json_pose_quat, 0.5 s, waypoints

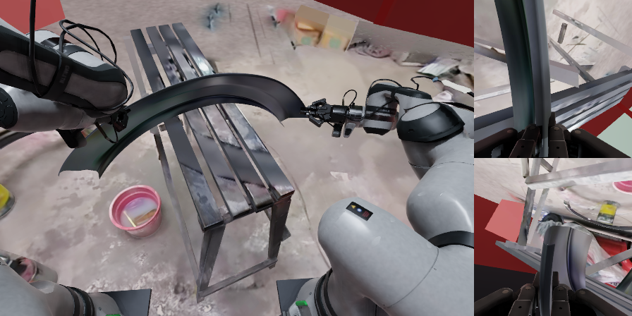R 729 -400 835, 40 90 -17, -89 33 -30, 16. L 523 245 1028, 74 -19 -64, 64 50 59, 9. Camera -63 -35 1514, 62 -7 -78, -7 -100 3
{"right": {"position": [0.729, -0.400, 0.835], "rotation": [0.587, -0.514, 0.567, 0.263], "gripper": 0.016}, "left": {"position": [0.523, 0.245, 1.028], "rotation": [0.402, 0.484, 0.766, 0.132], "gripper": 0.009}}

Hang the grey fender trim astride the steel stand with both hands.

{"right": {"position": [0.728, -0.399, 0.832], "rotation": [0.584, -0.514, 0.570, 0.263], "gripper": 0.049}, "left": {"position": [0.519, 0.245, 1.024], "rotation": [0.398, 0.485, 0.768, 0.131], "gripper": 0.048}}
